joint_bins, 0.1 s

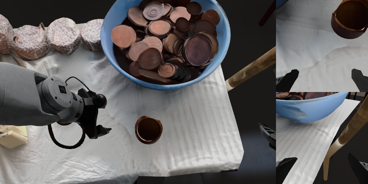R joints -125 -79 152 -121 -1 28 82, 251 -400 161, 73 32 -60, 39 -92 -2, 82. L joints 149 70 -106 -114 -92 -2 -7, 338 68 80, 7 -42 -91, -98 -19 1, 81. Camera 98 -4 812, 39 -5 -92, -13 -99 0

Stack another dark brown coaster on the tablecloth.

128 128 128 128 128 128 128 255 130 135 124 134 135 126 120 255
